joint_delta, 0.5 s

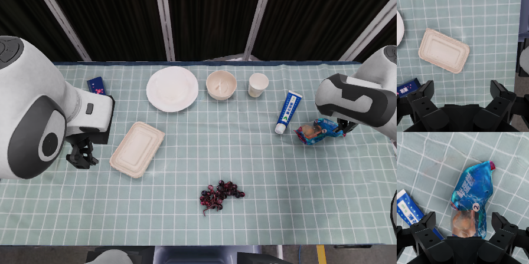R joints -22 17 5 -126 -4 143 4, 533 -411 104, 0 -2 -100, -88 -47 1, 85. L joints 0 -41 1 -154 0 113 44, 326 257 297, -1 -1 -100, -100 -3 1, 85. Camera 156 1 867, 36 2 -93, 8 -100 0

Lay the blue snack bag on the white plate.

R486490507483520503469501
